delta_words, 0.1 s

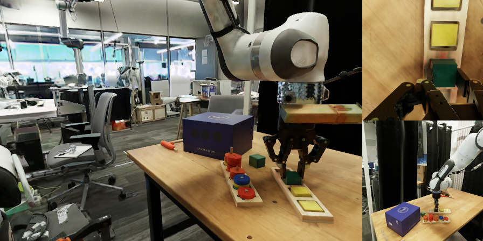R 256 235 478, 0 100 0, -99 0 12, 32. Camera 269, -1 20 98, 100 3 0

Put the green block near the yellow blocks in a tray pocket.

R down 4 tipaway 0 close 26
